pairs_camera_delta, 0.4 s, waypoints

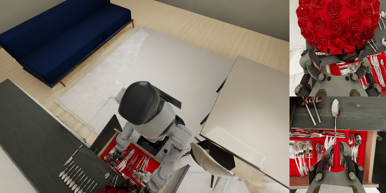R -243 546 1165, -32 85 42, -84 -46 28, 18. L -53 714 922, -59 78 18, -68 -61 40, 121. Camera 1398, 0 -53 -85

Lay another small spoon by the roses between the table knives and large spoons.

R: position x=-12 y=+24 z=-12 rotation rx=-0.6 ry=-0.5 rz=-0.1 grip=+1
